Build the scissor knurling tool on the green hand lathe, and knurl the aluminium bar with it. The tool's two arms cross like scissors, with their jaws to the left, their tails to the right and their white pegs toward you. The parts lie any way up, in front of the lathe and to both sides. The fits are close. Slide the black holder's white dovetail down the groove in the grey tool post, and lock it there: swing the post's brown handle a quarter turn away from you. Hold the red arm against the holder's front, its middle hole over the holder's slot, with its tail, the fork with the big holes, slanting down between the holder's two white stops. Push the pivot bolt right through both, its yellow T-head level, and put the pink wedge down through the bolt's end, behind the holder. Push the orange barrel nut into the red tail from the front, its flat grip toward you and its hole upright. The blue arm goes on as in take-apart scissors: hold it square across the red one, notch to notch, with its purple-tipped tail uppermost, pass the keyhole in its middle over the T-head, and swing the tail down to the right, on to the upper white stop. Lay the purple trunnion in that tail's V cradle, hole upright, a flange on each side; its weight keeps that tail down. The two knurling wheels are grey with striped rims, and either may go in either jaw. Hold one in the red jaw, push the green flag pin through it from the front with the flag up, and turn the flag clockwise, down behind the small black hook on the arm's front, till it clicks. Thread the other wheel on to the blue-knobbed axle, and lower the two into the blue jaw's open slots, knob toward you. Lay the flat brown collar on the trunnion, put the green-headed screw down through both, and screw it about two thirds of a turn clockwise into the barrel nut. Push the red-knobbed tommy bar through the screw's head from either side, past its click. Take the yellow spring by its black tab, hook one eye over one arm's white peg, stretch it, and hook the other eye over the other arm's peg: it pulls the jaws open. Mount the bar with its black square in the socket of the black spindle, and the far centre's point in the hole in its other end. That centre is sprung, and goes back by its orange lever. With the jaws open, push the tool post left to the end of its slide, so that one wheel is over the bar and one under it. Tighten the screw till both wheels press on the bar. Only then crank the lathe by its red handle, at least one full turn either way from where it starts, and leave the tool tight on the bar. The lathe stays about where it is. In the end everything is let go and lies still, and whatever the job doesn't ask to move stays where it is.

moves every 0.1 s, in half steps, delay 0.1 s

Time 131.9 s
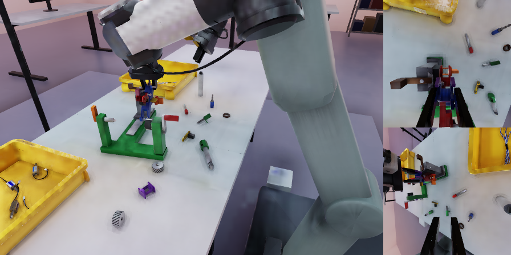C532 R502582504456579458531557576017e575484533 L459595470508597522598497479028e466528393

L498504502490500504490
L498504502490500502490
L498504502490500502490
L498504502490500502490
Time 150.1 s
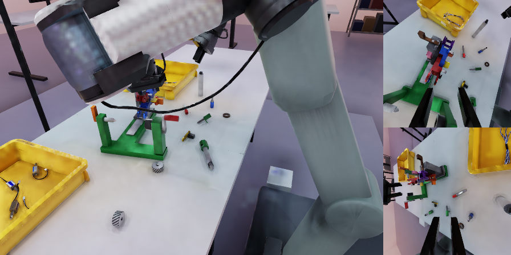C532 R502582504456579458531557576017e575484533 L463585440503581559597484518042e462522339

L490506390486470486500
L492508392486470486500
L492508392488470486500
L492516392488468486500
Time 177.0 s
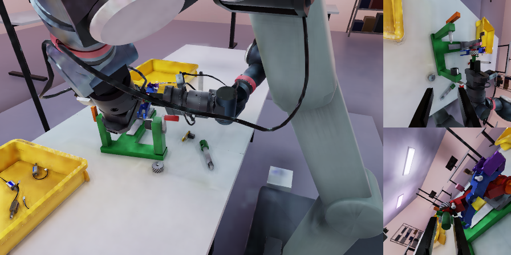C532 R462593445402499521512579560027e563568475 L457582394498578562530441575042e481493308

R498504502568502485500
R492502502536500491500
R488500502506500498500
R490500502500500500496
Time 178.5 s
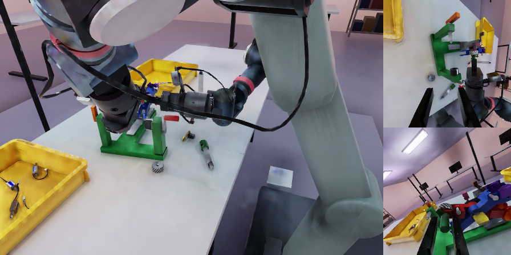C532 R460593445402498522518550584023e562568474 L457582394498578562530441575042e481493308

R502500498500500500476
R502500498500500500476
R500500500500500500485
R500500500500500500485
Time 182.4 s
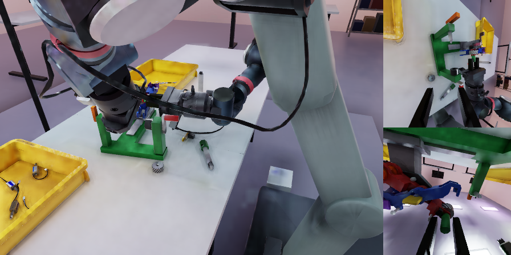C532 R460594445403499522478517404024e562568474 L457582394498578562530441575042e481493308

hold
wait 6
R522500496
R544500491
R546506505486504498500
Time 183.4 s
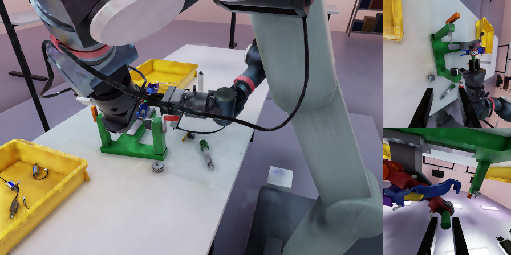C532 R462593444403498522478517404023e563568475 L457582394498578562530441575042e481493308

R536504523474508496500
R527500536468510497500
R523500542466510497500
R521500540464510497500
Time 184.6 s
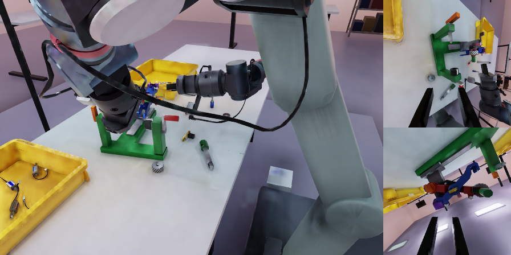C532 R477592465409525533459451423023e583563486 L457582394498578562530441575042e481493308

R521498540464510497500e538482513
R523498542466510497500e540480513
R523500542464512497500
R523502538464510497500
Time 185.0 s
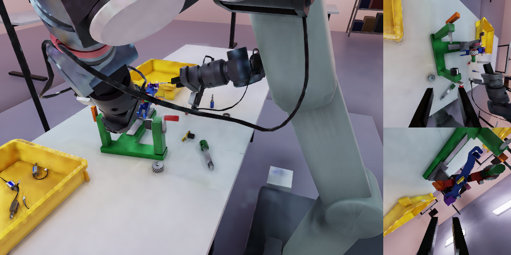C532 R481591474412536532452433443023e590559490 L457582394498578562530441575042e481493308

R525502536466510499500
R529508531466510499500
R531514527466510497500
R532520523466510497506
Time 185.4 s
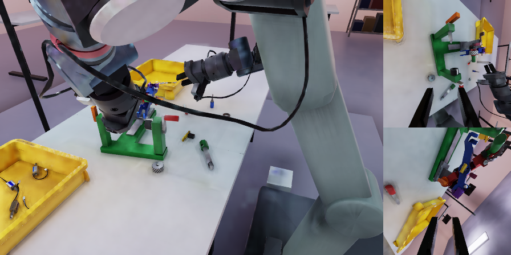C532 R486592480415545527448421467023e595554495 L457582394498578562530441575042e481493308

R534522519464510497506
R536524519464510497505e540470505
R536522519466510497500e540468503
R538526519466510495500
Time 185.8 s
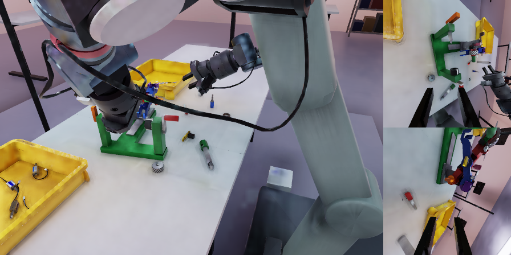C532 R492596484417552520445417493029e602548499 L457582394498578562530441575042e481493308

R536524519466508497500
R536524521466510497500
R538526521466510497500
R536524519466510497500
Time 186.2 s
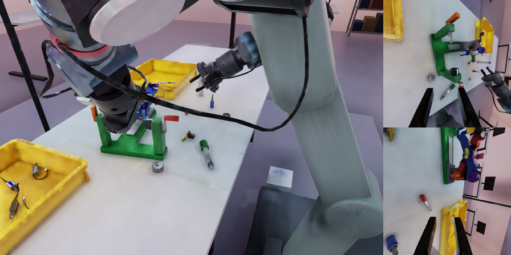C532 R499601488419558511444419520030e607541502 L457582394498578562530441575042e481493308

R538526519466510495500
R536524519466510497500
R536526521466510497500
R536526519466510497500
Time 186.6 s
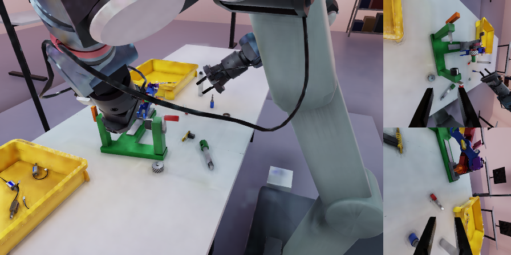C532 R506606492421561501446429544030e611534504 L457582394498578562530441575042e481493308

R536524519466510497500
R538524519464510497500
R538524521464510497500
R536524521466510497500
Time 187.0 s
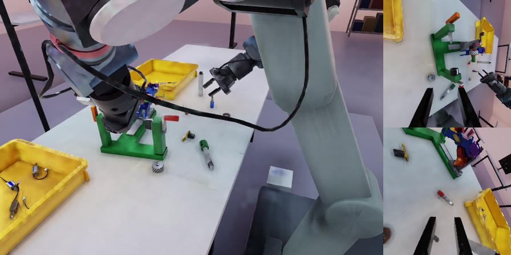C532 R513611495421561490449445566030e612530507 L457582394498578562530441575042e481493308

R534524519466508497500
R536524517466508497500
R532522517466510497500e498506498
R532522517464510497500e500514490
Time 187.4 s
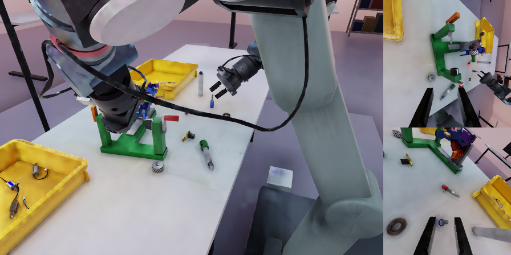C532 R520616499422558479453466582030e610528510 L457582394498578562530441575042e481493308

R532522519466510499500
R530522519468510499500
R528520515468508497500
R522516512476506498500
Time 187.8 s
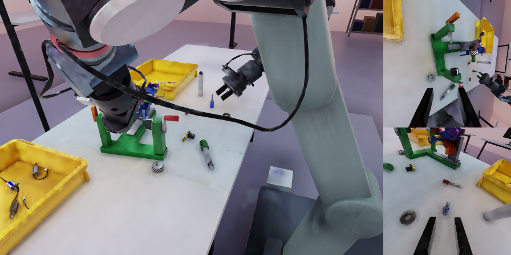C532 R527620503421553470459490591030e609531509 L457582394498578562530441575042e481493308

R514512510482504500500e500524480
R506506502490504500500e506520480
hold
hold
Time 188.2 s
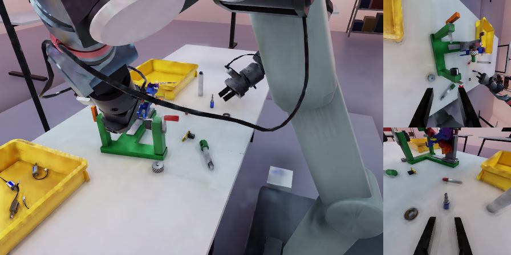C532 R529622504420550467462500592030e608534508 L457582394498578562530441575042e481493308

hold
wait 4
R492506498500494500500
R484510494500486500500
R472514493500480500500
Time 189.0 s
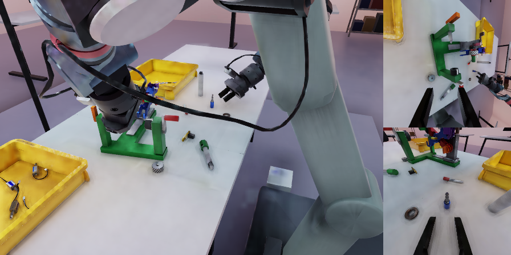C532 R529623504421550465459500591030e606535508 L457582394498578562530441575042e481493308

R466518493498478502500e452532513
R466518491498482502500e458532505
R468516491500488502500
R476514488500492500500
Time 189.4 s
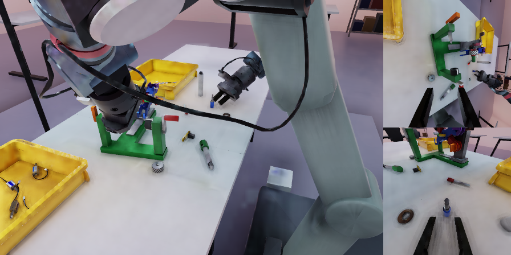C532 R523627502426549454447501585030e598540511 L457582394498578562530441575042e481493308

R478512488
R486506492
R494502498
R498500500500500500470
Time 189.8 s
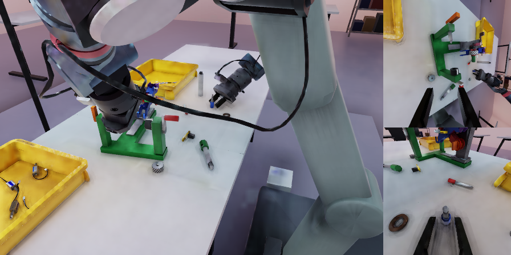C532 R520629500427549452446501584030e595542511 L457582394498578562530441575042e481493308

R500500500500500500470
R500500498500500500484
R500500500500500500485
R500500500500500500485
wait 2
R500484500
R500468500
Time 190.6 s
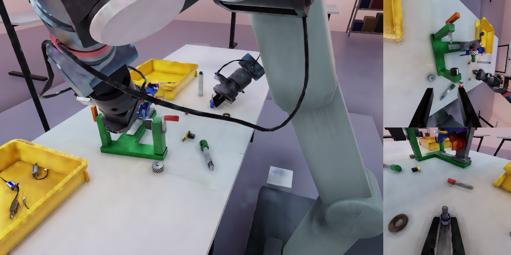C532 R520628500427549452446501584015e596542511 L457582394498578562530441575042e481493308

R502462504
R502462502
R502478502
R502496502
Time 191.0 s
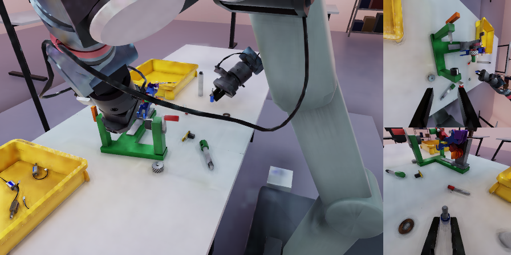C532 R520621500427549452446501584015e599537513 L457582394498578562530441575042e481493308

hold
hold
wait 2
R488488482504498506490
R475478466506496512490
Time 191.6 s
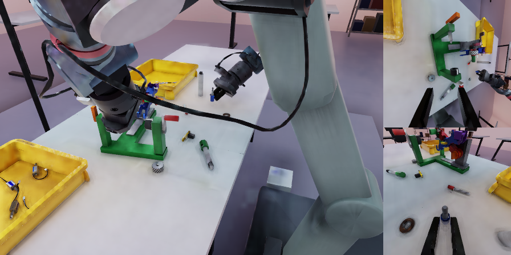C532 R519620500427549453445500584015e600536513 L457582394498578562530441575042e481493308

R463466447508494520490
R453458435512494524490
R449452423512494526490
R447450421513492528490
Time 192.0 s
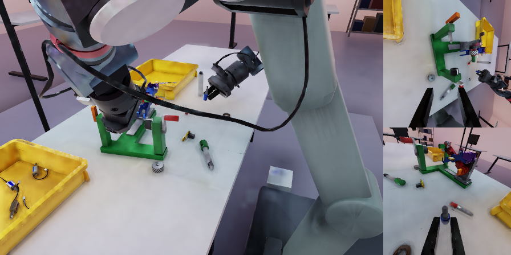C532 R510613488422542453443484581015e602538510 L457582394498578562530441575042e481493308

R445448421513492530490 L504494506504498494500
R443448421515492530490 L510486512508496488500
R443448421515492528490 L514480516512492480495
R441446421513492528490 L518476520514490474495
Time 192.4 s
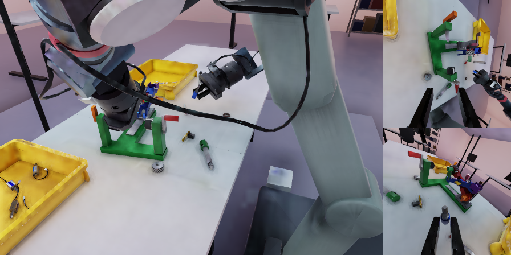C532 R499602471418530452444464574015e602544504 L459580396502575566525436573041e482493308

R441446419513492530490 L520474522515488472493
R441446419515492530490 L522470524515488472495
R441446419515492530490 L522472524515488470494
R441446419513490530490 L522472526517490470500
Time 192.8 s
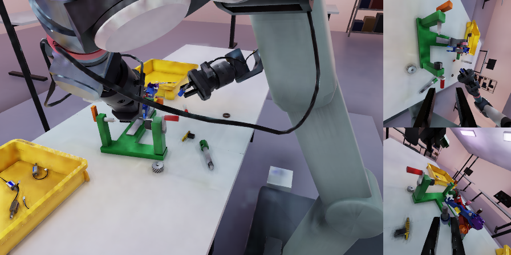C532 R487592454415518450449444566015e597551498 L463573401511566574504425566033e482494307

R441446419513490528490 L522470526517488470494
R441446421515492530490 L520470524517488470495
R445446423513492530490 L522472524515490470494
R449452427512492526490 L520472524515488472500
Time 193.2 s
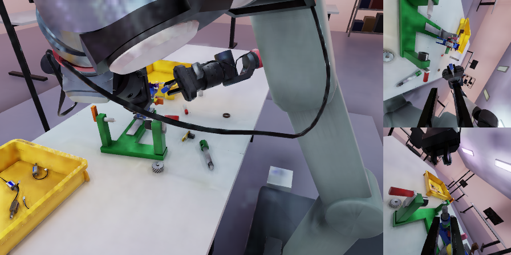C532 R475581438416505445459428556015e587559493 L468567407518552583481419555025e484499306

R459462443510494520490 L519482532514492478500
R469470459506496514490 L521498538510494484500
R484486480504498508490 L515508542506498494500
R496494494 L513514542
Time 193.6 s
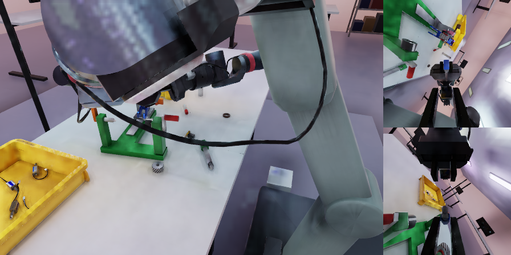C532 R467574427418498442467420550015e578563489 L471565413520543588466419547023e484505306

L504506524
L502500508
hold
hold
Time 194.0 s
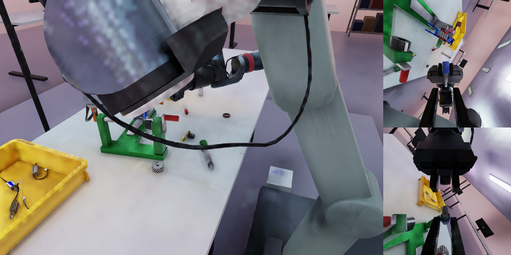C532 R467574427418498442467419549015e578563489 L473566418520542589466418546023e482510308

hold
L502506512500504496500
L504514526502510494500
L505514534504512496500
L507514536504510496500
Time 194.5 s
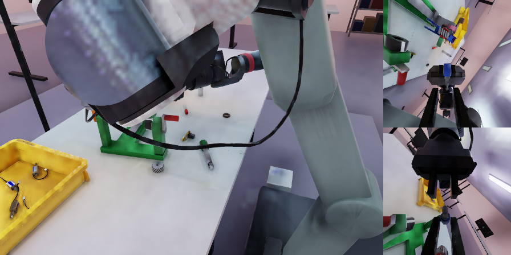C532 R467573427418498442467419549015e578563489 L473568421525541588466419548023e480514311

L507510530
L506508524
L502504512
hold
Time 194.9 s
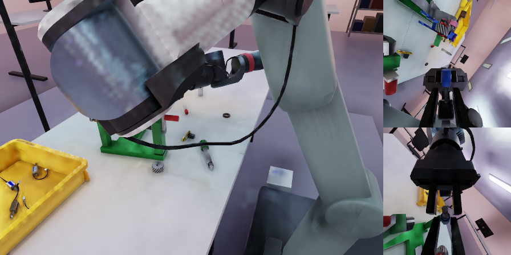C532 R467574427418498442467419549015e578563489 L474570426529539587466419548023e477519315

L500502500500500500477
L500502500500500500477
L500500500500500500491
L500502500500500500493
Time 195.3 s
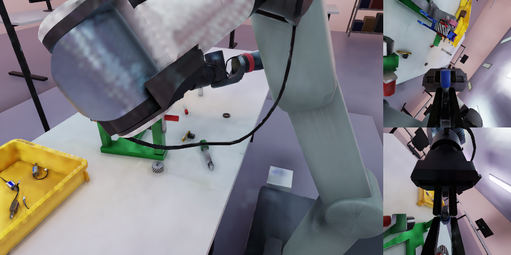C532 R467574427418498442467419549015e578563489 L474570427529539587466419547007e477520315

L500502500500500500493
L500500498500500500493
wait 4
R498500500500500500514
R498500500500500500513
R498500500500500500510
hold
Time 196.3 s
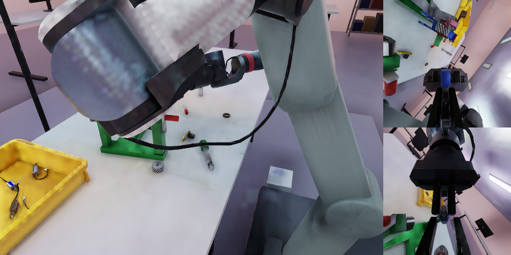C532 R467574427418498442467419549027e578563489 L474571426529539587466419548007e477520315

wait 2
R520502514
R539502527
R547506533
R545504531
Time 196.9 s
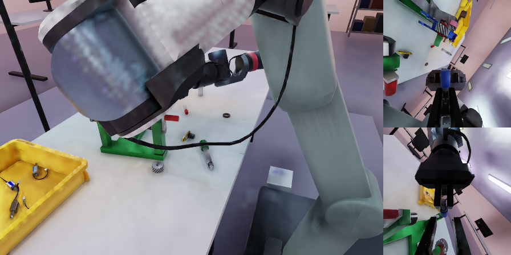C532 R472573430419497442467419549027e583562489 L474571426529539587466419548007e477520315

R526504518
R508504506
hold
hold
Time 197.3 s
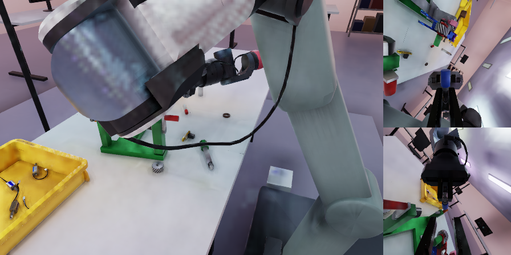C532 R476574433418498442467419549027e588560490 L474570426529539587466419547007e477520315

L504498500500498492493
L508498498498496486493
L514498494498494476493
L518496490497492470493
L518496490497490466493
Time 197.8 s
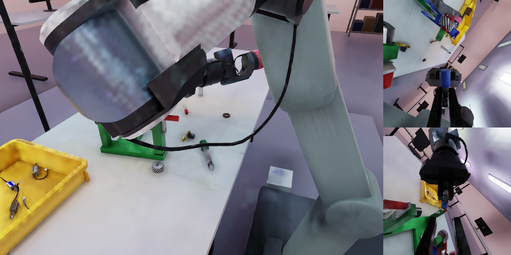C532 R476574433418498442467419549027e588560490 L477569426531536588454424547007e478520314

L520494490497490466493
R506502500504500506500 L520494490497492466493
R510502502508498512500 L520494488497492464493
R512504502514498518500 L518496488497492464493
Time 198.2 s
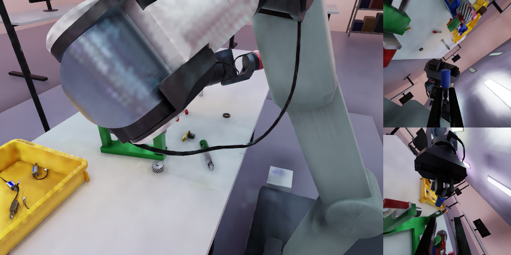C532 R477574433419496441470417547027e589560488 L481567424533528590433440544007e480521313

R514504502518498524500 L520496490497492464493
R518506502518498526500 L520494490497492464493
R518508504521498528500 L522494490497494464493
R518506504521496528500 L520494490497494466493
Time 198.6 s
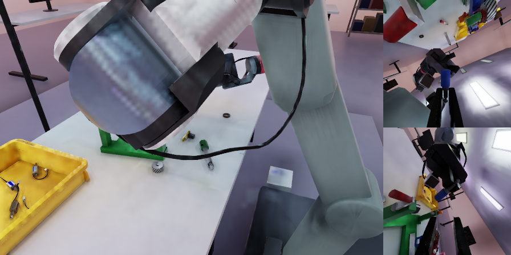C532 R481574433422490438486407533027e591561482 L485566422535521591417461540007e483521311

R518506504521496528500 L520494490499492464493
R516506502521498528500 L522494490499492464493e530520487
R516506502520498526500 L522496490499494464493e532522489
R518506502520496526500 L522494490499494464493
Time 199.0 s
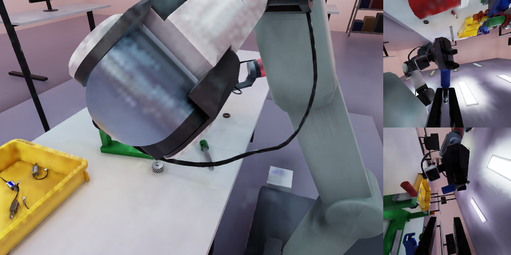C532 R485575434427484434506402517027e592562478 L489564420535512593408484536007e487523309

R518506502521496528500 L520494490499494464493
R518504502521498528500 L516496492501494464493
R516504502521498528500 L512500494499494464493e536530495
R518506502521496528500e492500516 L500510498499494464493e536542501
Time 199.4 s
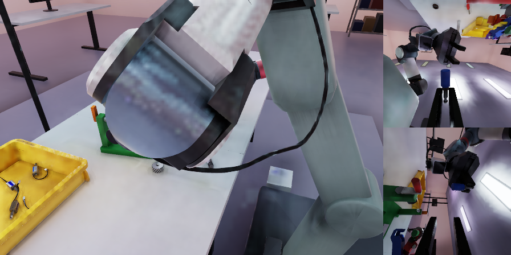C532 R489576434432480429527404502027e591563477 L493562419533502594406509532007e491526308

R516504502523496528500e490500520 L488514502501494464493
R518504500523494528500 L482516504501494464493
R518504500521496530500 L482516506503496464493
R516506502523496530500 L482516506503496464493e530550519
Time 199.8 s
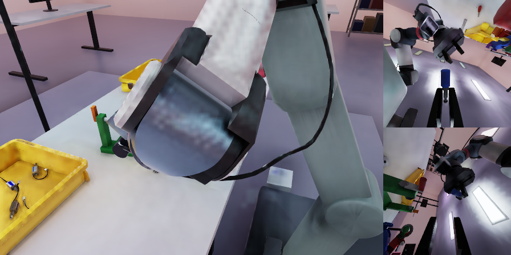C532 R494577434439478424547413487027e590563479 L490565419528493596411534529007e496534309

R516504502523496528500 L482516506503496466493e536552519
R516504502521496528500 L480516506503494468493
R518506502521496528500 L482516506503494468493
R506502490516496520500e492500512 L488512504504496474493
